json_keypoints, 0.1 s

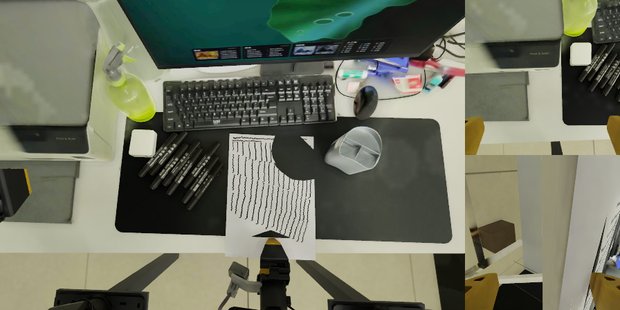R 139 -77 -20, 83 -1 -56, 56 3 83, 68. L 271 351 315, 47 1 -88, 0 -100 -1, 94. Camera 240 7 672, 19 2 -98, 3 -100 -2
{"right": {"points": [39.2, -75.7, 46.6, 114.4, -78.3, -56.7, 163.5, -75.7, 16.5]}, "left": {"points": [214.1, 350.5, 420.8, 270.7, 294.3, 314.6, 271.1, 408.3, 315.6]}}

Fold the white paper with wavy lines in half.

{"right": {"points": [34.1, -76.5, 45.6, 110.7, -78.8, -55.1, 156.0, -76.5, 11.5]}, "left": {"points": [214.1, 350.5, 420.9, 270.8, 294.3, 314.7, 271.1, 408.3, 315.7]}}
